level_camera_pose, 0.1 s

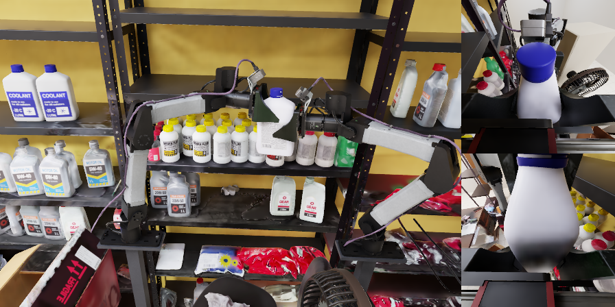R 169 427 978, -94 8 32, 32 1 95, 59. L 161 375 982, 95 2 -31, -31 -1 -95, 57. Camera 986, 1 47 88, 100 -2 0
R542607494406508532532501595059 L540594495595502469469499405057

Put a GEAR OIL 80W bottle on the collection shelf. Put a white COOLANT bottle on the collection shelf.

R542600495405497532532496595019 L540593495595501469469499405024
